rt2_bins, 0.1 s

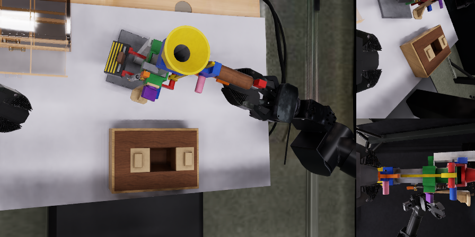R 386 -93 292, 27 94 20, -96 28 -1, 0. L 324 295 203, -31 -66 -68, -86 50 -10, 0. Camera 292 202 876, 4 -30 -95, -1 -95 30

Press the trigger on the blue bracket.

0 128 128 130 126 128 128 255 128 128 128 128 128 128 255
